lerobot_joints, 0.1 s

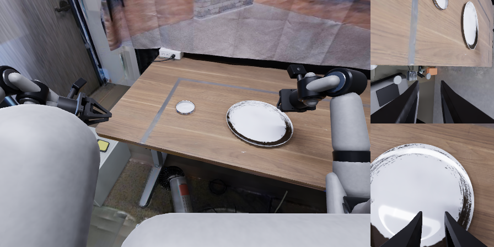R joints -6 20 14 -124 44 89 19, 557 -279 126, 61 1 -80, 0 -100 -1, 25. L joints -19 70 -7 -91 82 70 -43, 490 316 137, 28 -77 -57, -13 -62 77, 24. Torso joints 694. Base. Camera 64 60 544, 70 0 -72, 0 -100 0
{"right_j1.pos": -5.5, "right_j2.pos": 19.6, "right_j3.pos": 14.2, "right_j4.pos": -124.2, "right_j5.pos": 44.5, "right_j6.pos": 88.9, "right_j7.pos": 19.2, "right_grip.pos": 28, "left_j1.pos": -18.9, "left_j2.pos": 69.8, "left_j3.pos": -7.2, "left_j4.pos": -91.5, "left_j5.pos": 81.5, "left_j6.pos": 69.8, "left_j7.pos": -42.5, "left_grip.pos": 27, "t1.pos": 693.7, "forward.pos": 0.0, "left.pos": 0.0, "turn_left.pos": 0.0}

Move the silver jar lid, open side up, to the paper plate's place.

{"right_j1.pos": -5.5, "right_j2.pos": 19.6, "right_j3.pos": 14.2, "right_j4.pos": -124.2, "right_j5.pos": 44.5, "right_j6.pos": 88.9, "right_j7.pos": 19.2, "right_grip.pos": 28, "left_j1.pos": -18.9, "left_j2.pos": 69.8, "left_j3.pos": -7.2, "left_j4.pos": -91.5, "left_j5.pos": 81.5, "left_j6.pos": 69.8, "left_j7.pos": -42.5, "left_grip.pos": 26, "t1.pos": 693.7, "forward.pos": 9.7, "left.pos": -2.7, "turn_left.pos": 0.3}
